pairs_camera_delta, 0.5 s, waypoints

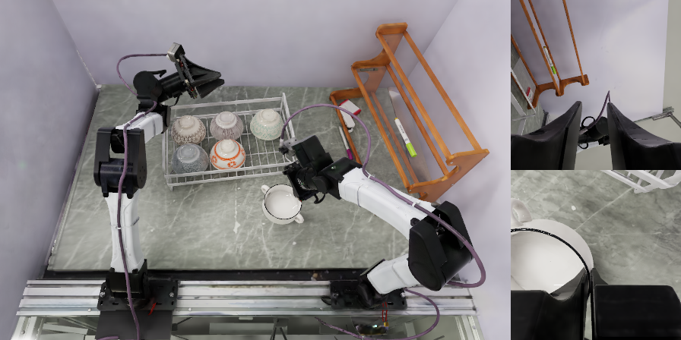R 117 62 974, -31 8 95, 84 -44 31, 4. L -104 -252 928, 91 -41 2, -13 -33 -93, 29. Camera 967, 4 -52 -85

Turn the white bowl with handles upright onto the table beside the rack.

R: position x=+5 y=+8 z=+0 rotation rx=-1.7 ry=+1.1 rz=-1.7 grip=-4 | L: position x=-5 y=+1 z=+15 rotation rx=-3.3 ry=+0.3 rz=+0.5
